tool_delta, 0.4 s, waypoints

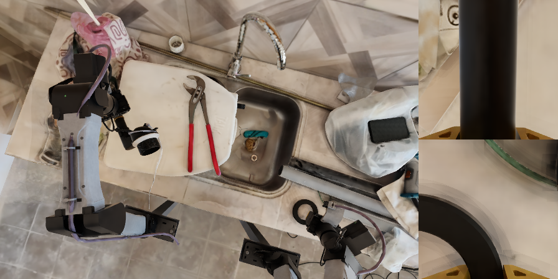R 389 834 -178, 14 95 29, 92 -2 -39, 16. L -288 647 179, -20 96 18, 90 10 43, 27. Camera 858, 0 99 13, 100 0 0

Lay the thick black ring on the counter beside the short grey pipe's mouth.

R494491503504500500484 L500500500500500500473
